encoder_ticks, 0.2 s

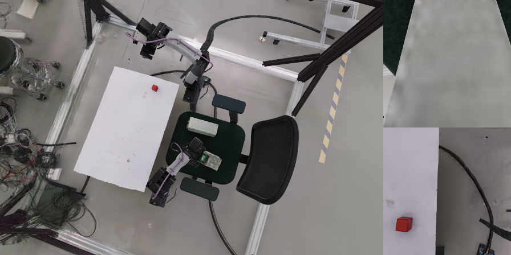R joints -12 74 92 -78 -7 -12, 280 -398 321, 50 1 -87, 3 -100 0, 90. L joints -113 103 53 -27 26 -107, -197 83 35, -48 -1 -88, -14 -99 9, 90. Camera -154 119 1391, 5 -15 -99, -96 -29 -1
1914,2894,3092,1157,1974,1915,90,762,3215,2646,1741,2343,833,90

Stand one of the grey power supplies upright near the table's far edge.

1914,2894,3092,1157,1974,1915,90,733,3220,2662,1751,2335,801,90
